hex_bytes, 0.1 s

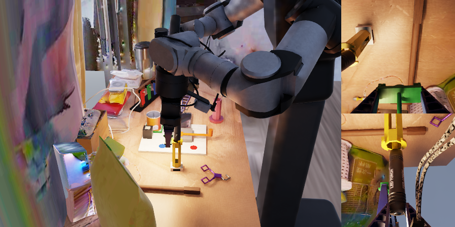R 22 555 964, -8 66 -74, 99 0 -11, 20. L -8 591 860, 0 100 0, -2 0 -100, 48. Camera 759, 0 51 86, 100 0 0

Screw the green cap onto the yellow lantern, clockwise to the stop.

8047FD7FE800800800FFF800800800800800800F2A
